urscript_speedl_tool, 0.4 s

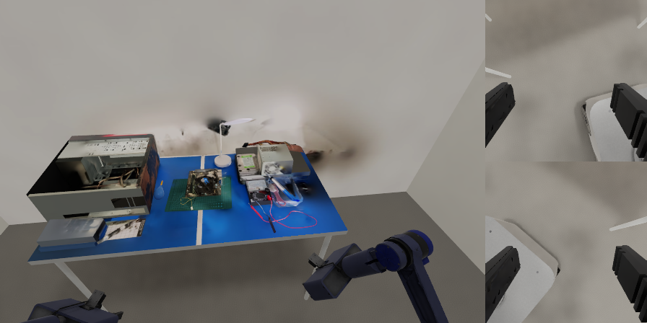R 199 664 323, -27 91 30, 76 0 65, 57. L -354 672 239, 14 86 48, 96 0 -27, 59. Base. Head 0 38. Camera 799, 0 61 80, 100 1 0

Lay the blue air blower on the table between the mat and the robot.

speedl(in_tool([0.000, 0.000, 0.000, 0.00, 0.00, 0.00]), a=5) # right
rq_move(80) # right
speedl(in_tool([0.000, 0.000, 0.000, 0.00, 0.00, 0.00]), a=5) # left
rq_move(69) # left
set_base([0.050, 0.000, -0.016])
set_head([0.00, 0.00])
